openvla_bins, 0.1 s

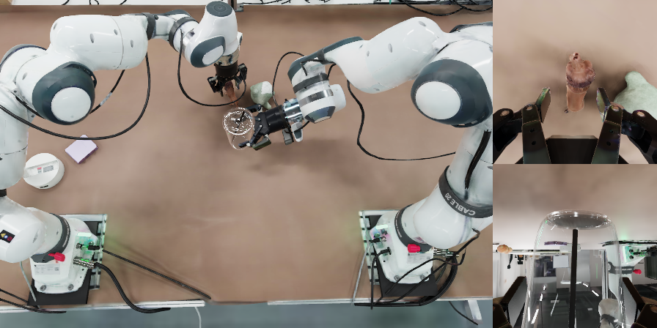R -31 -99 1045, -91 31 28, 20 91 -37, 85. L -60 -270 1149, 3 39 92, 89 -43 16, 58. Camera 1035, 1 -37 -93

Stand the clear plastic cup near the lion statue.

126 130 132 128 129 128 255 125 122 114 128 129 130 255
